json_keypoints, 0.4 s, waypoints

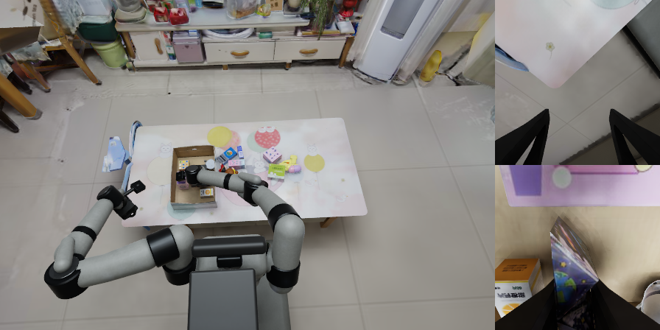R 429 156 33, 3 -1 -100, 100 2 3, 27. L 249 431 198, 1 1 -100, -71 -70 -1, 59. Camera -135 -43 1296, 46 -2 -89, -5 -100 -1
{"right": {"points": [425.8, 157.3, 153.4, 405.1, 155.8, 32.8, 452.6, 156.8, 34.1]}, "left": {"points": [248.9, 429.4, 317.6, 221.2, 402.8, 197.1, 277.7, 458.4, 198.0]}}

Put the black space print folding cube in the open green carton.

{"right": {"points": [426.5, 159.2, 154.2, 399.8, 157.5, 33.5, 459.3, 158.8, 35.1]}, "left": {"points": [248.9, 429.4, 317.7, 221.1, 402.7, 197.2, 278.2, 458.7, 198.2]}}
